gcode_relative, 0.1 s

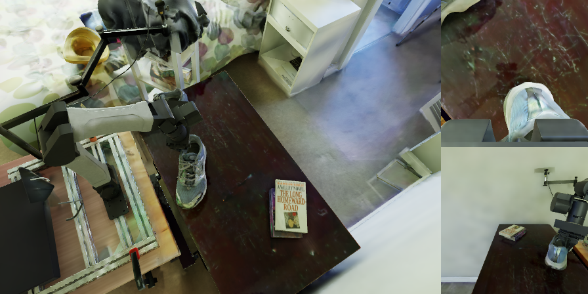R 290 -6 108, 21 20 -96, 84 -53 7, 9. Camera 234 -416 932, 20 40 -90, 90 -44 0

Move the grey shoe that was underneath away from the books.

G91 G1 X-16.0 Y15.2 Z-1.7 A0.0 B0.0 C5.6 S0.0
